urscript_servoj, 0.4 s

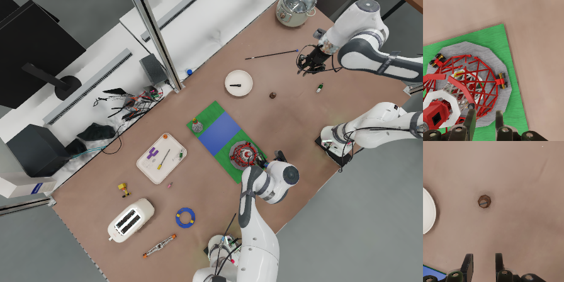R joints 9 -22 -5 -130 7 110 69, 439 -460 348, -1 15 -99, -91 -41 -5, 25. L joints -43 7 -27 -125 15 134 26, 227 13 186, 14 -2 -99, -96 26 -14, 21. Camera 409 205 1181, 10 -9 -99, -68 -74 0
servoj([0.1550, -0.3826, -0.0915, -2.2714, 0.1210, 1.9137, 1.2122]) # right
rq_move(180) # right
servoj([-0.7474, 0.1252, -0.4776, -2.1775, 0.2612, 2.3391, 0.4616]) # left
rq_move(192) # left

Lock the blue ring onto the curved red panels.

rq_move(181) # right
servoj([-0.6917, -0.1266, -0.4371, -2.3781, 0.0282, 2.2348, 0.3491]) # left
rq_move(135) # left
